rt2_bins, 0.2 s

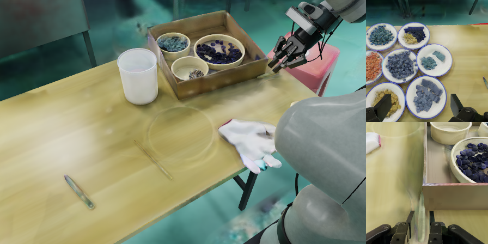R 473 -702 33, 14 69 -71, 98 -18 1, 25. L 348 361 404, 48 -2 -87, -1 -100 1, 88. Camera -43 -1 702, 54 -35 -76, -54 -84 1

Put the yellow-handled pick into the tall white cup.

0 128 128 124 128 128 128 181 128 128 128 128 128 128 0
